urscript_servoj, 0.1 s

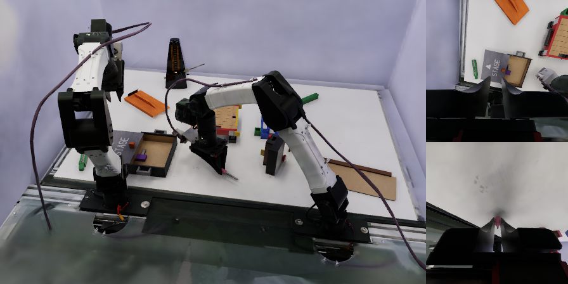R joints 62 130 102 -68 0 0, 177 27 20, -4 -8 -100, 88 -47 0, 13. L joints 14 62 70 -64 2 2, 233 359 225, 56 11 -82, 20 -98 0, 27. Camera -714 -79 863, 77 11 -63, 14 -99 0
servoj([1.0855, 2.2615, 1.7882, -1.1873, -0.0002, -0.0027]) # right
rq_move(218) # right
servoj([0.2511, 1.0817, 1.2270, -1.1092, 0.0390, 0.0400]) # left
rq_move(179) # left

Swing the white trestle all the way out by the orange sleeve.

servoj([1.0544, 2.1590, 1.8364, -1.2392, -0.0042, 0.0215]) # right
rq_move(255) # right
rq_move(180) # left
